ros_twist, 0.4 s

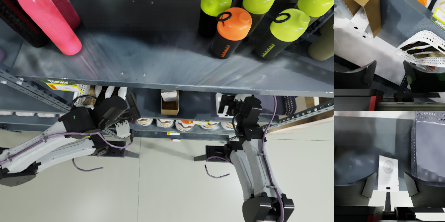R 245 -311 83, 84 2 -54, 4 -100 2, 87. L 192 174 196, 56 -29 -78, -20 86 -46, 87. Camera -59 -11 831, 31 1 -95, 5 -100 0

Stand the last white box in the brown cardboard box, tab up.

right_twist: {linear: {x: 0.000, y: 0.000, z: 0.000}, angular: {x: 0.00, y: 0.00, z: 0.00}}
right_gripper: {position: 0.087}
left_twist: {linear: {x: -0.009, y: 0.039, z: 0.006}, angular: {x: -0.08, y: 0.01, z: 0.08}}
left_gripper: {position: 0.087}
